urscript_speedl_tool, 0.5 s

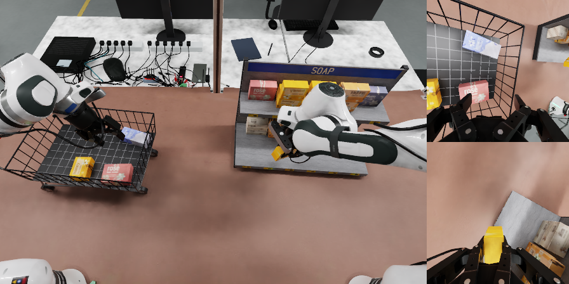R 271 825 483, -16 99 3, -41 -9 91, 34. L -346 716 457, 42 90 -10, 91 -42 -1, 89. Camera 1011, 0 84 54, 100 0 0

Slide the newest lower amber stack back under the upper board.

speedl(in_tool([-0.116, -0.015, 0.034, 0.05, -0.13, 0.49]), a=5) # right
rq_move(255) # right
speedl(in_tool([0.005, -0.119, -0.002, 0.27, -0.04, -0.03]), a=5) # left
rq_move(0) # left
